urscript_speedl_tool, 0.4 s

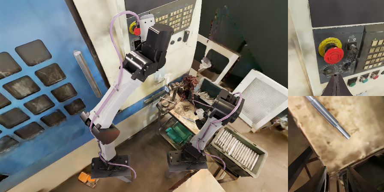R 368 957 394, 2 97 24, 96 -8 27, 25. L -14 345 521, -25 15 96, 97 -4 26, 0. Camera 1046, -2 83 56, 100 3 0

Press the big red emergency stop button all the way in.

speedl(in_tool([0.198, -0.095, 0.060, 0.16, 0.50, -0.82]), a=5) # right
rq_move(193) # right
speedl(in_tool([0.001, -0.001, -0.001, 0.01, 0.00, 0.00]), a=5) # left
rq_move(255) # left
